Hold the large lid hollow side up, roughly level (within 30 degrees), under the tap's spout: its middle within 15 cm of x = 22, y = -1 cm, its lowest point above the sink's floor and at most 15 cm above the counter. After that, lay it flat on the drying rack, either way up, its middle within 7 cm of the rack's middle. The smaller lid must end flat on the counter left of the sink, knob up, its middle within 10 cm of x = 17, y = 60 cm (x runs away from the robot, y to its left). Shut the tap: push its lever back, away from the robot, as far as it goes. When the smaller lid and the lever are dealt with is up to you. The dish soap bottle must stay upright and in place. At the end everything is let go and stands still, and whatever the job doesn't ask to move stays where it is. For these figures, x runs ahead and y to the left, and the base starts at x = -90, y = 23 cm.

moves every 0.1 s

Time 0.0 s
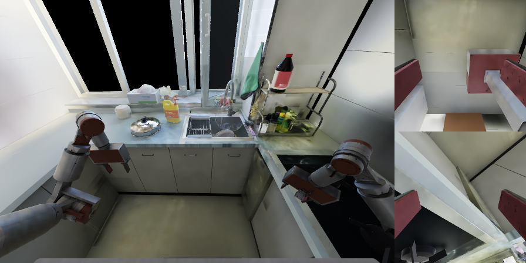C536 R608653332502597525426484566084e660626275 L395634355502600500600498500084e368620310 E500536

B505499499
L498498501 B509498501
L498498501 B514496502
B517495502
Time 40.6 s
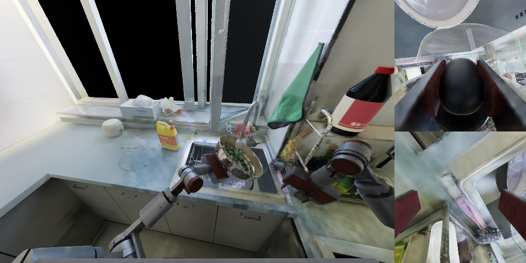C536 R609652329502597525426484565084e661625272 L542650372578542546460476589030e430644279 E500536

L486502504504499505490
L487501504504499505490
L491501502503499504490
L491501502503499504490
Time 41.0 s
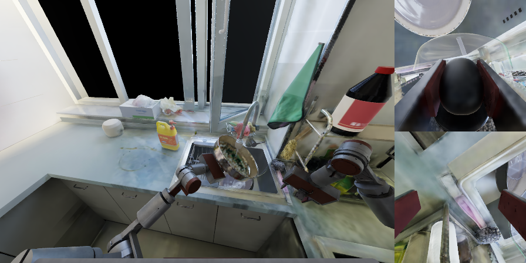C536 R609652329502597525426484565084e661625272 L537651373575544550461469587030e428645279 E500536

L488500503503500504490
L486500504504500504490
L486499505505499505490e497503497
L487500504504499505490e498503496
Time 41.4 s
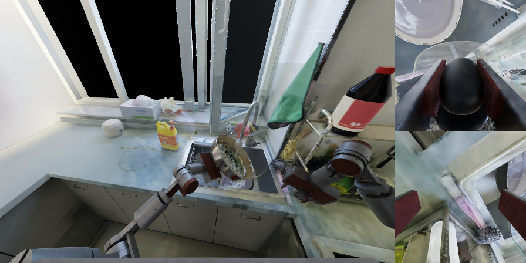C536 R609652329502597525426484565084e661625272 L532650375571546553463461584030e425646279 E500536

L489500503503499504490
L488499503504499503490
L487498503504500503490
L486499503504500504490
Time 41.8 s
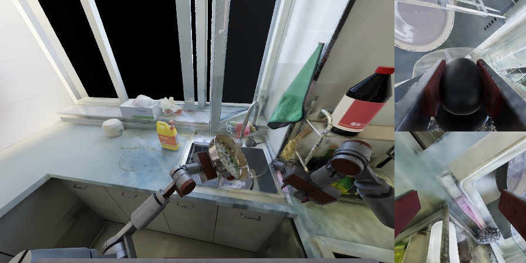C536 R609652329502597525426484565084e661625272 L526650376568547556465454581030e423647279 E500536

L486498504504499504490
L487498504504499504490
L487498503504499504490
L487497503504499503490
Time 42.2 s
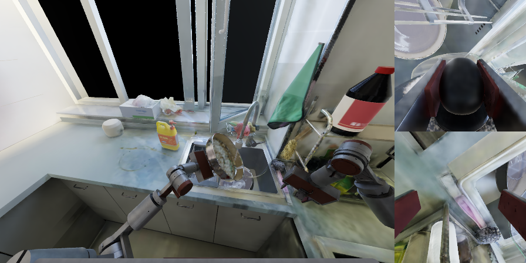C536 R609652329502597525426484565084e661625272 L521649378565547560466448578030e420647279 E500536

L487496503505500503490
L487496503505500504490
L487496504505500504490
L487496504505500503490
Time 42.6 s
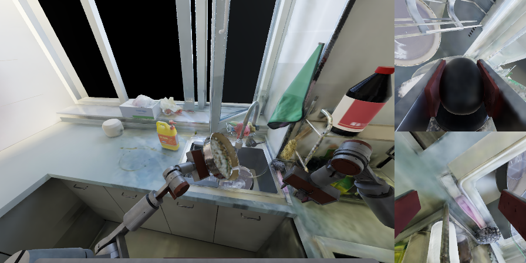C536 R609652329502597525426484565084e661625272 L515647379563545563470439573030e416648279 E500536

L490497502503500502490
L490496502504500503490
L489494502506501504490
L488493503507501504490
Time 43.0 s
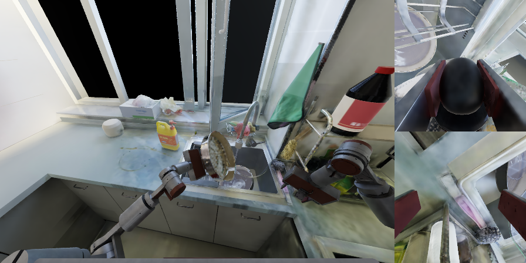C536 R609652329502597525426484565084e661625272 L511645380561544566473434570030e412648279 E500536

L488493503507501504490
L492496502504501502490
L493494502506502503490
L492491502509503505490
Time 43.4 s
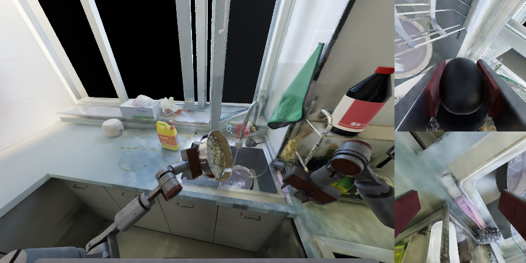C536 R609652329502597525426484565084e661625272 L507641381561540569479425562030e407648280 E500536

L490490502509503505490
L493494501506502503490
L494494501506502503490
L493490502509504505490
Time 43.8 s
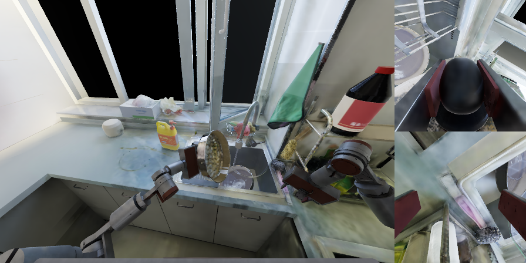C536 R609652329502597525426484565084e661625272 L504638382562535570487417554030e401648282 E500536

L491489502510504505490
L494494501506502503490
L495494501506502503490
L493490502509504504490
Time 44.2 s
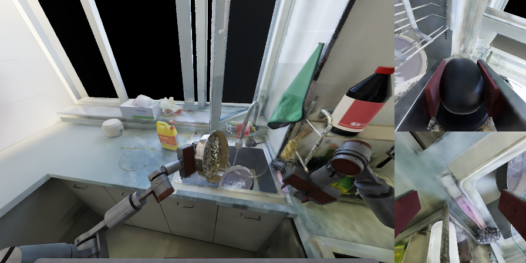C536 R609652329502597525426484565084e661625272 L502635382563531571493411545030e396647283 E500536

L491490502510504505490e487499500
L494495502505502503490e497502497
L495493501506502503490
L493490501511504506490
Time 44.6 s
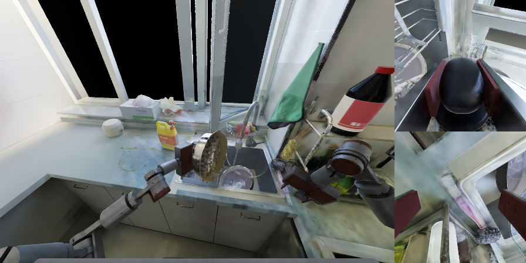C536 R609652329502597525426484565084e661625272 L499630383565526571502405532030e391646284 E500536

L493493502509503506490
L495493503510503507490
L496490503514504509490
L497492504514504510490e493498502
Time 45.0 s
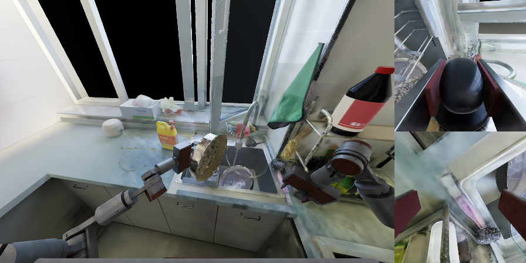C536 R609652329502597525426484565084e661625272 L497627384566521572516402513030e384643287 E500536

L499494504514504510490e497499501
L501494503514504509490
L500494503514503510490
L500494503514503511490
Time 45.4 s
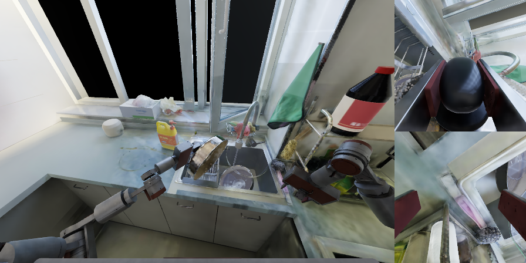C536 R609652329502597525426484565084e661625272 L497624386568515572531405491030e382642288 E500536

L501494503514504511490
L500494504515504510490e496497502
L500494504515503510490e498499500
L501495504513503510490
